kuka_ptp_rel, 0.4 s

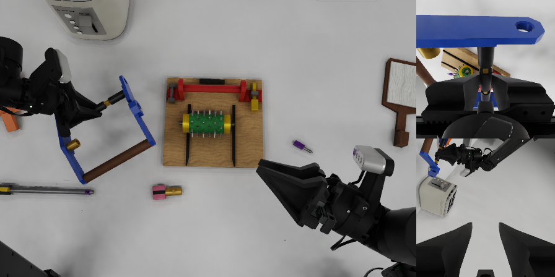R joints 29 48 45 2 -33 63, 226 -72 322, 46 89 -1, -38 21 90, 37. L joints 9 115 93 -74 44 69, 375 240 102, 4 -70 -72, 84 41 -35, 16. Camera 160 5 759, 24 0 -97, 2 -100 0

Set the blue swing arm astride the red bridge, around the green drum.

R: PTP_REL {A1 1.87, A2 2.30, A3 0.42, A4 2.02, A5 1.89, A6 -0.03}
R: GRIP(38.0)
L: PTP_REL {A1 -1.33, A2 -8.32, A3 -9.66, A4 6.01, A5 7.81, A6 -10.95}
L: GRIP(0.0)
